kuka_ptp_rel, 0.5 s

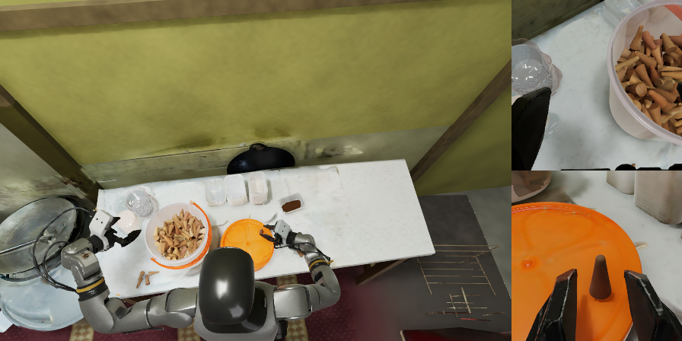R joints -18 -41 34 23 33 -17 47, 283 -85 48, 39 85 -36, 91 -42 -1, 31. L joints 20 82 62 5 -32 53 -83, 230 341 266, 68 -42 -59, -49 -87 5, 82. Camera -88 -49 1114, 52 -1 -86, -1 -100 0

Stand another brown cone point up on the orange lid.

R: PTP_REL {A1 5.21, A2 -12.35, A3 -5.65, A4 -14.56, A5 8.26, A6 5.88, A7 0.37}
R: GRIP(31.3)
